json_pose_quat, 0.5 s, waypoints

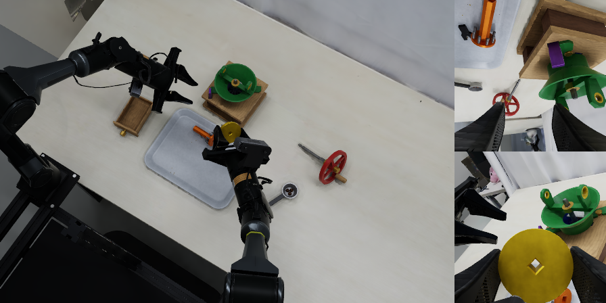R 315 -58 197, 64 70 -31, 53 -70 -48, 56. L 358 90 175, 30 -65 -70, 95 28 14, 41. Camera -31 -272 1307, 26 17 -95, 54 -84 0
{"right": {"position": [0.315, -0.058, 0.197], "rotation": [0.369, -0.801, -0.120, -0.455], "gripper": 0.056}, "left": {"position": [0.358, 0.090, 0.175], "rotation": [0.345, 0.572, 0.723, -0.178], "gripper": 0.041}}

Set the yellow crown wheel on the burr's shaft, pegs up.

{"right": {"position": [0.308, -0.024, 0.217], "rotation": [0.472, -0.778, 0.002, -0.414], "gripper": 0.045}, "left": {"position": [0.304, 0.080, 0.222], "rotation": [0.410, 0.667, 0.597, -0.175], "gripper": 0.056}}
